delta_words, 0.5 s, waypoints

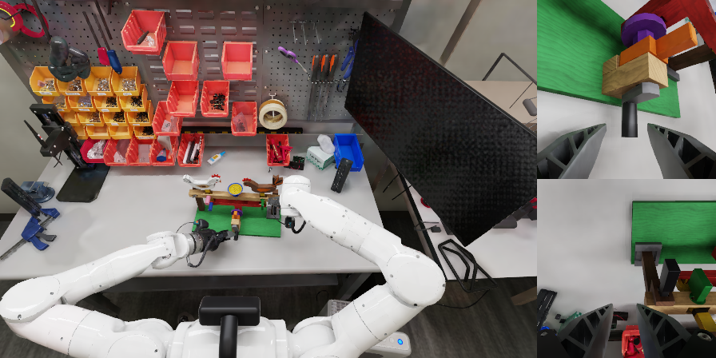R 98 833 554, 3 87 49, -100 0 6, 20. L -118 990 491, 63 61 47, 71 -71 -3, 36. Camera 1046, 3 78 62, 100 -3 0

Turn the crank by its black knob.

R right 0 tipaway 0 L right 21 down 20 away 14 tipaway 0 close 1
